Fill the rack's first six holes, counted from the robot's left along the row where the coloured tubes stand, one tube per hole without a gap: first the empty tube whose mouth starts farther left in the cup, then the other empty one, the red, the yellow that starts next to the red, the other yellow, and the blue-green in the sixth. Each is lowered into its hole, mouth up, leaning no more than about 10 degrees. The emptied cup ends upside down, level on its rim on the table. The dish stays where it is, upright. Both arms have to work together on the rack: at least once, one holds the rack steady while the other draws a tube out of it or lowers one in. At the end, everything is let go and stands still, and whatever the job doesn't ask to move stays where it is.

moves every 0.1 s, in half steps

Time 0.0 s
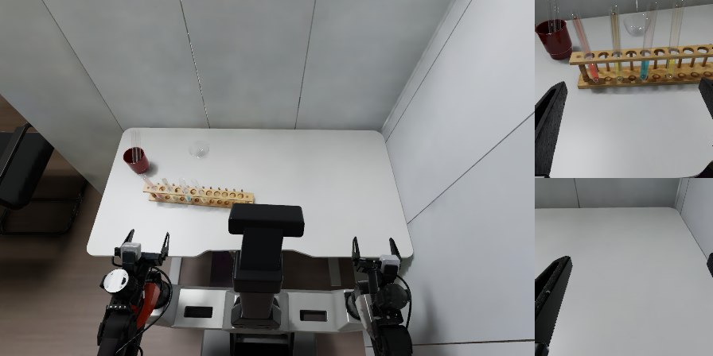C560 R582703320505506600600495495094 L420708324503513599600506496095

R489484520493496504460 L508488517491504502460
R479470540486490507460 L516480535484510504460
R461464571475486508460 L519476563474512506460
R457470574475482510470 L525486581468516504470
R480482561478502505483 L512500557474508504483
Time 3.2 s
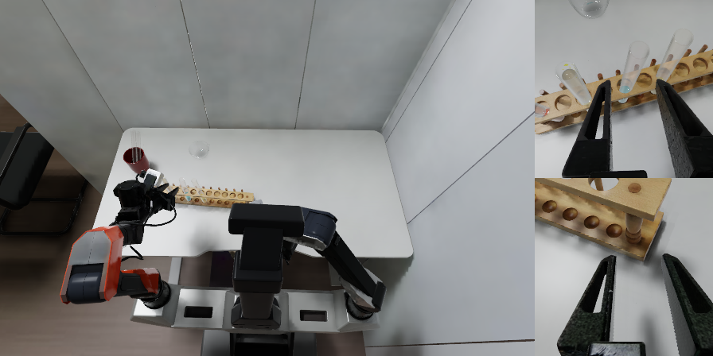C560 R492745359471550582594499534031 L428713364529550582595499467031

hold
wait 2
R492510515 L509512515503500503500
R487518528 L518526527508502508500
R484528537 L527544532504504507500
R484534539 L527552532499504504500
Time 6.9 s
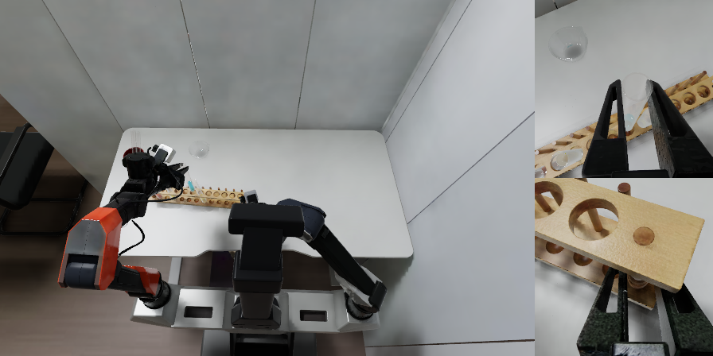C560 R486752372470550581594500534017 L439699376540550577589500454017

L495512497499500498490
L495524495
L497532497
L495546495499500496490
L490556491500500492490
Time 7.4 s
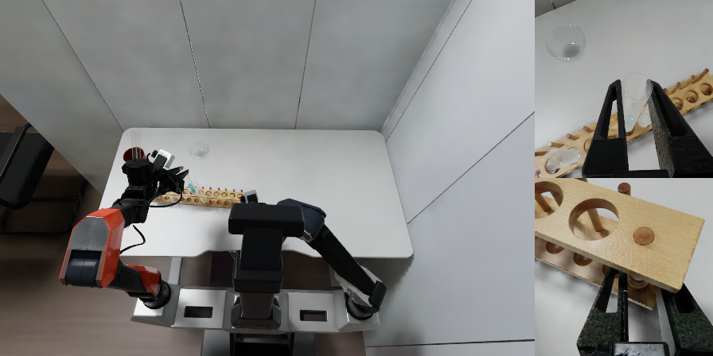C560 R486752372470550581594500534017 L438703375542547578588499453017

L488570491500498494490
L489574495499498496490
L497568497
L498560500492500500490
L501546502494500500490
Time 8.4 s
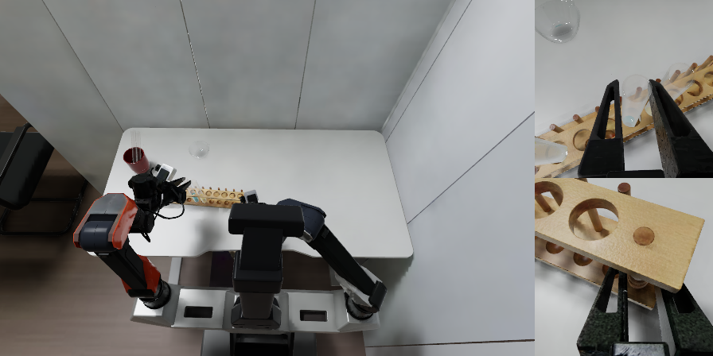C560 R486752372470550581594500534017 L437720375543544579589496454020

L496486491
L490466481
L481442470
L474430464508498502500
L491452469505476503500
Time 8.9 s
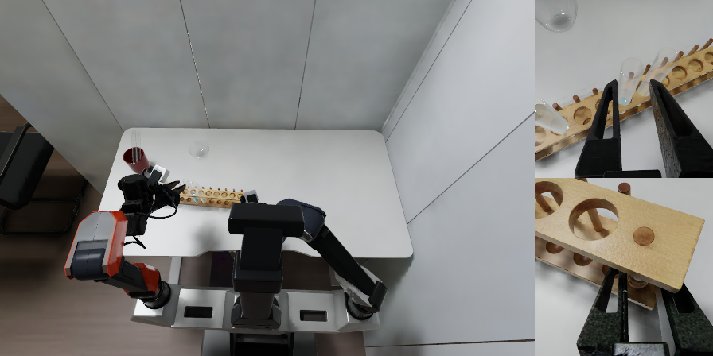C560 R486752372470550581594500534016 L433714368539548578591494458022

L511472480505458505500
L543490478503460505500
L552502480499460504500
L560506484497464503500
L559512486495466505500
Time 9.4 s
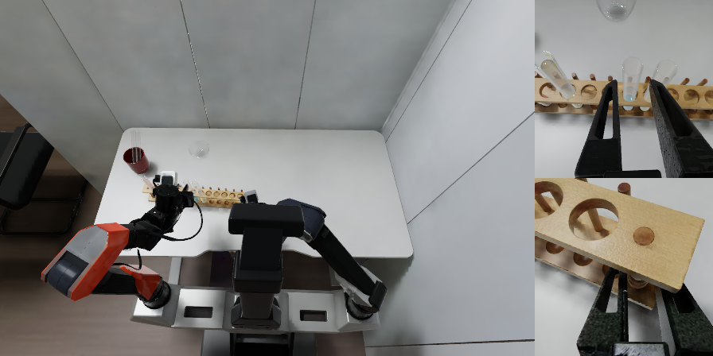C560 R486752372470550581594500534016 L437712365497548588600497505022

L550512492495478505500
L541514494495488505500
L519510497495494503500
L515508500
L504504501
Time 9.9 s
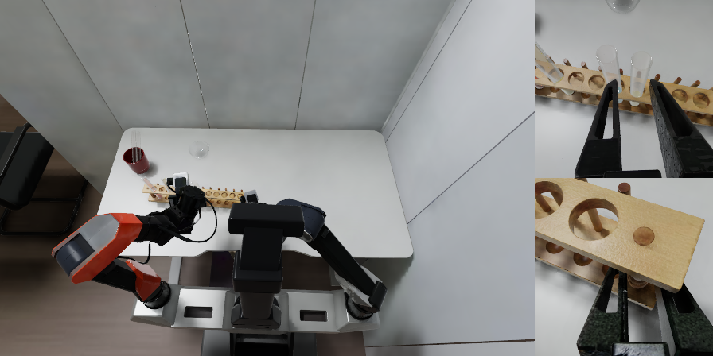C560 R486752372470550581594500534016 L442713364488550586599499514022

L502502500
hold
hold
hold
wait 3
L503514511506504500500
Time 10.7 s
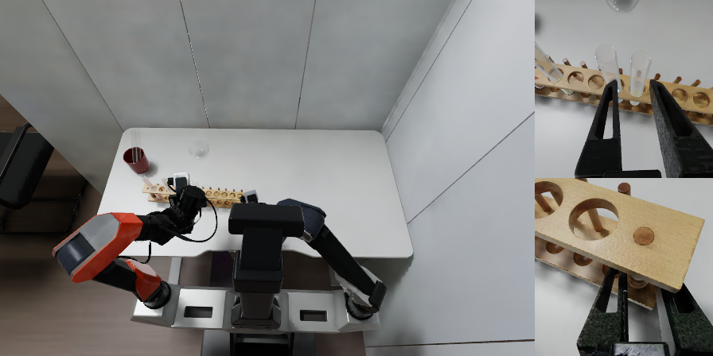C560 R486752372470550581594500534016 L443713365489549587599498513022

L507528522511506497500
L499542527506504500500
L495546530502504500500
L492536531
L489530528
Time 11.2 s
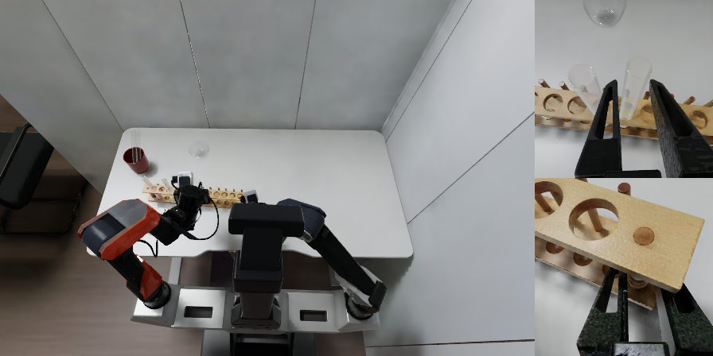C560 R486752372470550581594500534016 L445719371495543590600495508022

L492518516
L495508505
L498502501500498502486
L498500501502498500486
L498500500500498500492
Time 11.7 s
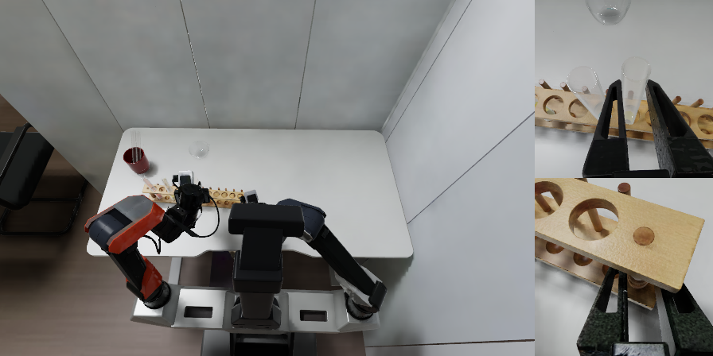C560 R486752372470550581594500534016 L444721373494544589600496509016

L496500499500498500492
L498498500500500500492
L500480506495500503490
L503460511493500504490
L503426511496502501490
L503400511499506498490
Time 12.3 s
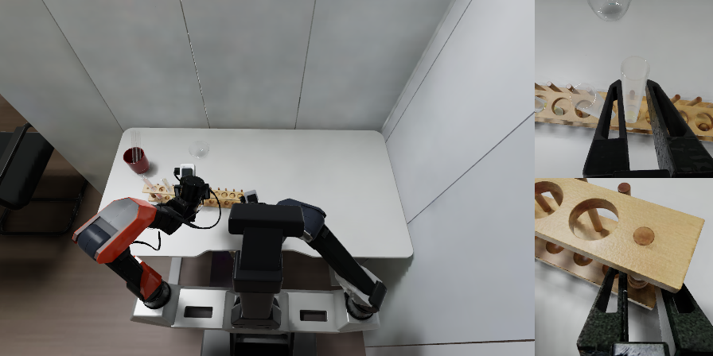C560 R486752372470550581594500534016 L445715374493551586600502507010

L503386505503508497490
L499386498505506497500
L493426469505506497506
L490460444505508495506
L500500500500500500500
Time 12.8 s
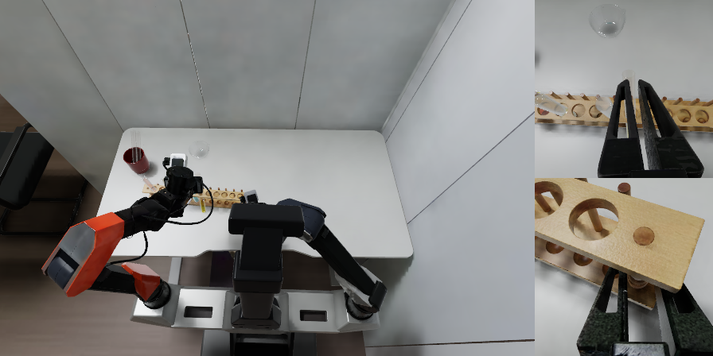C560 R486752372470550581594500534016 L444699370498550586600501502005

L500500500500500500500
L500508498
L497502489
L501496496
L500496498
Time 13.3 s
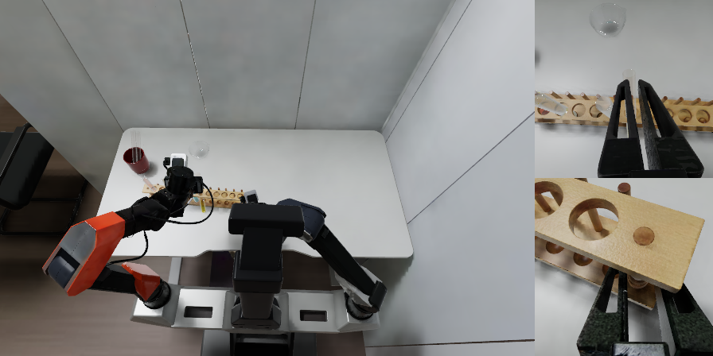C560 R486752372470550581594500534016 L444699370498551586600501502005

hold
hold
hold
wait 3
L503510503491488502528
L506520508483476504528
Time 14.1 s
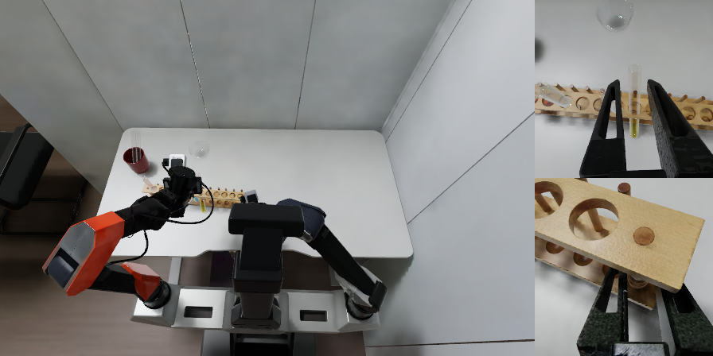C560 R486752372470550581594500534016 L442700369492554584600501509025

L520532518474468506515
L524546520465460510500
L527554523460456512500
L528558528458454512500
L524562529462462511500
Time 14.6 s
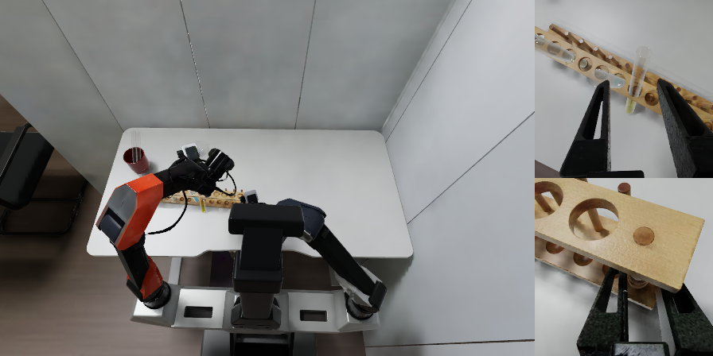C560 R486752372470550581594500534016 L446707373462573557589511545033

L519566530466468512500
L507562522479482509500
L500558523490494506500
L496534509
L497514503
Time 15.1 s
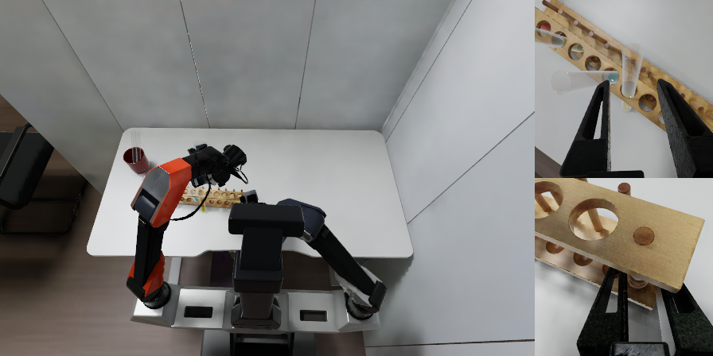C560 R486752372470550581594500534016 L447718377453577543582521553033

L500506502
L500504502
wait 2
L492520506498500500500
L485538511494500500500
L478548513492498500500
L478550515494498500500
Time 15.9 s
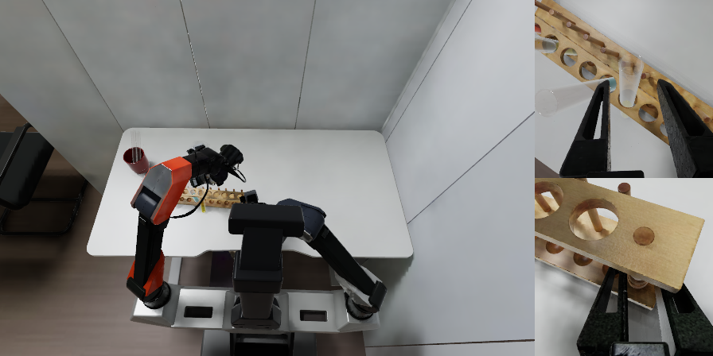C560 R486752372470550581594500534016 L445724380454579541583521552033

L478542513
L479534509
L488520505
L494510500
L500504500500500502475
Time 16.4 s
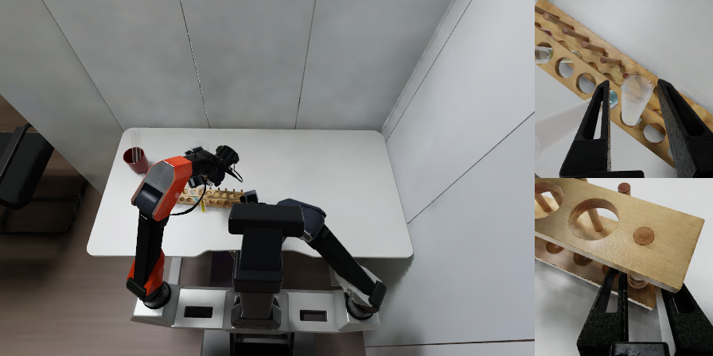C560 R486752372470550581594500534016 L442729382453579540582522552027

L500502500500500502475
L500502500498500500487
L500504500498500500492
L500504500500500502492
L500504500500500502492
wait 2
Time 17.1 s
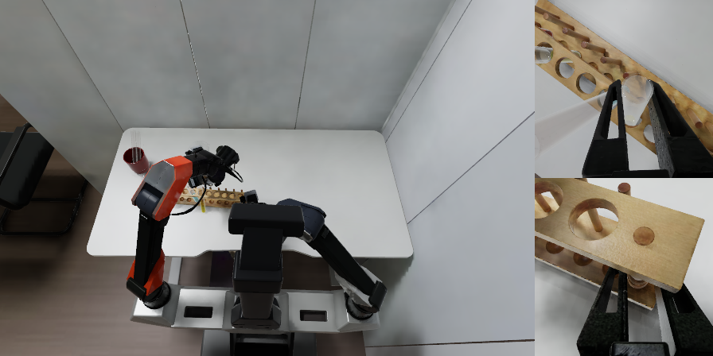C560 R486752372470550581594500534016 L442729382453579540582523552017

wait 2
L500486502506500500490
L499470504512500501490
L500450502523502500490
L500434500532506498490
L500422492538510497490
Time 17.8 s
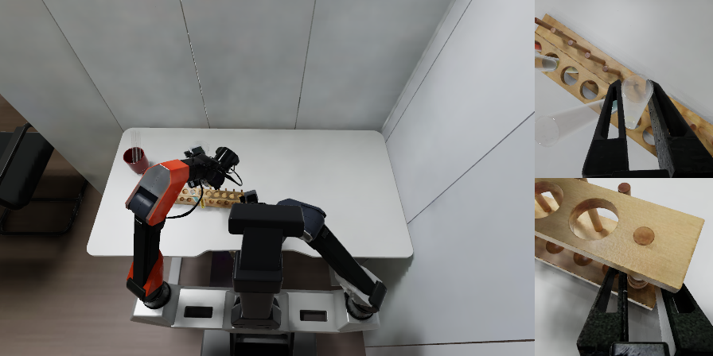C560 R486752372470550581594500534016 L442723382453572551583518553017

L500418484540512496490
L502414476538516495490
L502412469536518495490
L502408469534522494490
L502404468530524495490
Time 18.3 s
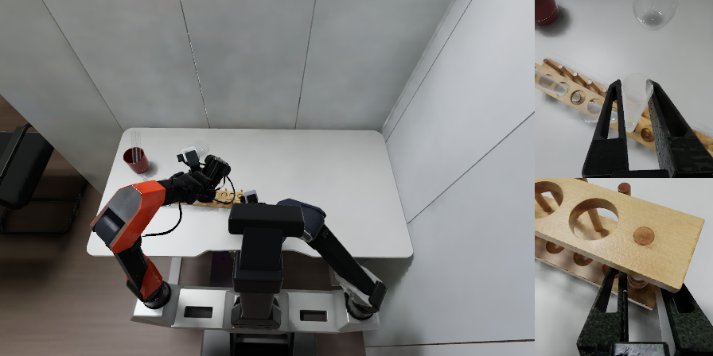C560 R486752372470550581594500535016 L443708378462556573590505543017

L495428447520524495490
L489452429512526493490
L472470433508536494490
L460474446508544494490
L435476471508546492490
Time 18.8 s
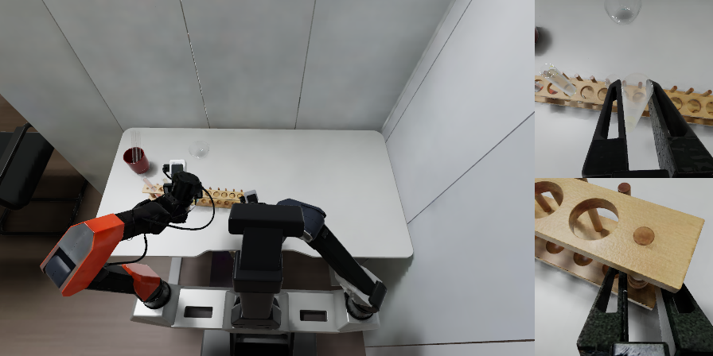C560 R486752372470550581594500535016 L441702365495554584600503504017

L424476491508548492490
L426478524512532493490
L437488552509518496490
L460502558504510501490
L476510554500504500490
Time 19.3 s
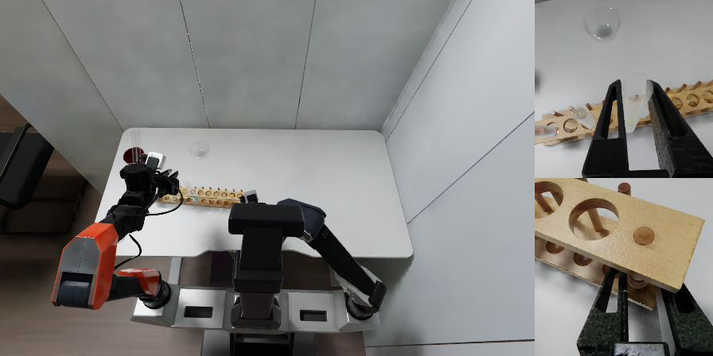C560 R486752372470550581594500535016 L431701372522550584597499476017

L492502531
L495498511
L500492502
L500488500
L500488500
L500488500
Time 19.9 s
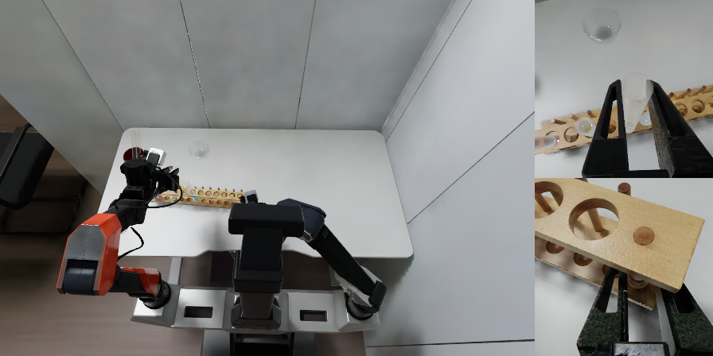C560 R486752372470550581594500535016 L430702375522551583597499475017

L500492500
L499494498
L499496498
hold
hold
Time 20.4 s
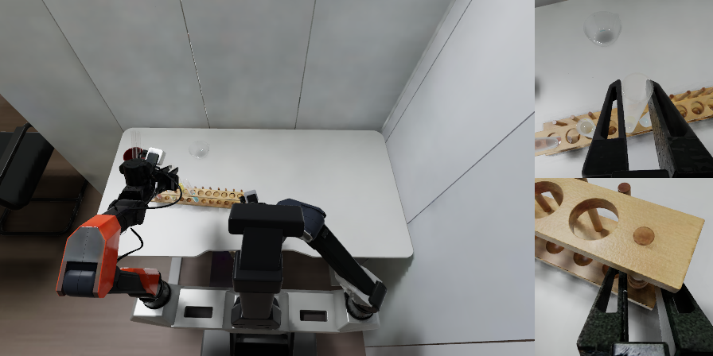C560 R486752372470550581594500535016 L430701375522550584597499475017

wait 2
L501502504
L501506511504500499490
L502520507
L502536500
L498552493499500498490
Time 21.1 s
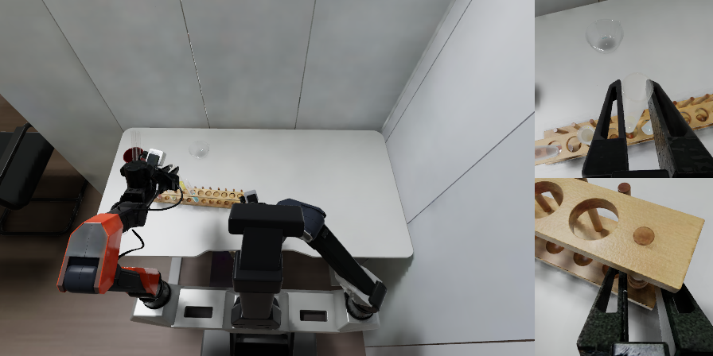C560 R486752372470550581594500535016 L430702377523545586597500475017

L494558492501500494490
L490574489498500493490
L488596489489498493490
L489610487480498497490
L490626483469496500490
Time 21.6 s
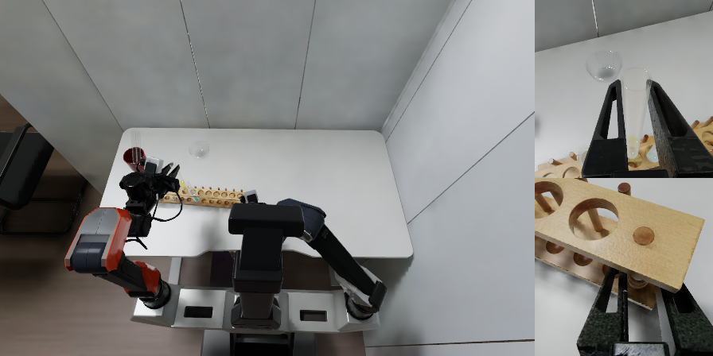C560 R486752372470550581594500534016 L430702379527525593596500472017

L493632480462496503490
L494640476456496501490
L496586484473498501490
R503500503 L497528495492498500490
R503500503 L497512497496498501514
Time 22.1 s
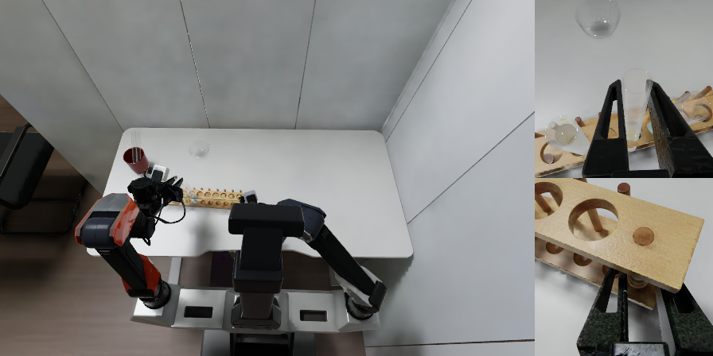C560 R486752371469550581593500536017 L429720377526541587596496473017

R503500503 L497510495496498501508
L497488487
L495468478
L488440468
L484428459508500500500
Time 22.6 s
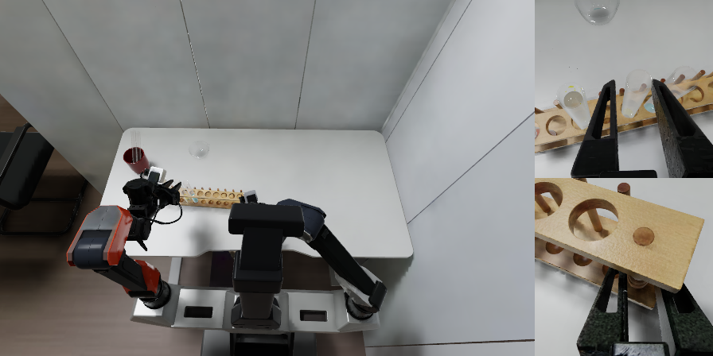C560 R486752372470550581594500535017 L428717371526547585596495474025

L456454464503502505509
L431480478500504508509
L428502492494496507505
L443510498493494504500
L471508499
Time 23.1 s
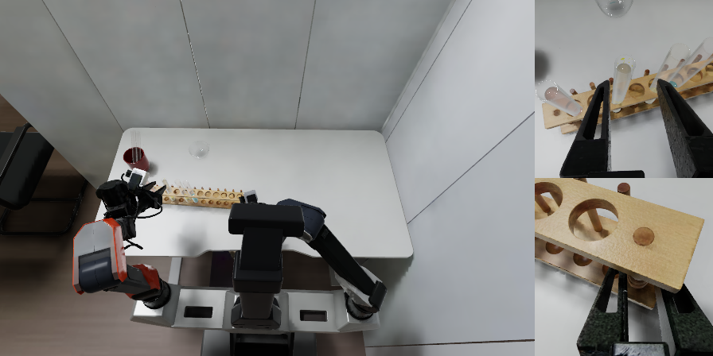C560 R486752372470550581594500535017 L416713366526549583596500471033

L485506500
hold
hold
hold
hold
hold
